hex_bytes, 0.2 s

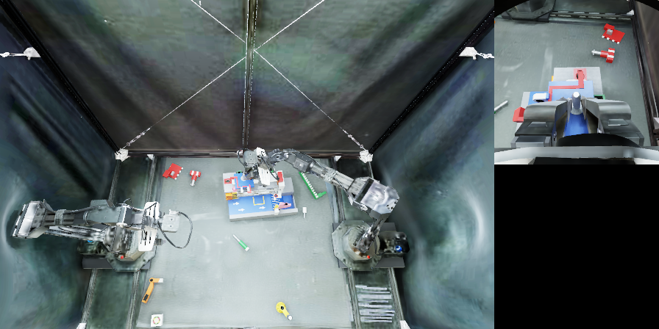R 21 1029 445, -70 71 -8, -10 1 99, 9. L -255 967 205, 30 96 0, 0 0 100, 48. Camera 1219, 3 90 43, 100 -3 0

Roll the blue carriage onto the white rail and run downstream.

7CF8027D1800800800FFF800800800800800800376
